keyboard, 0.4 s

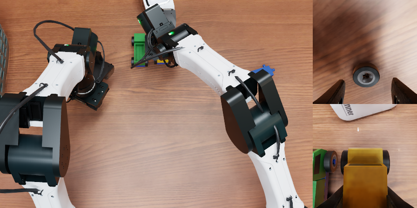R 31 874 482, -4 87 48, 100 2 4, 31. L -163 887 321, 0 100 -2, 90 -1 -44, 43. Camera 916, 2 94 33, 100 -2 0

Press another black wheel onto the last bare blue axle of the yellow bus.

R> r1 s1 x31
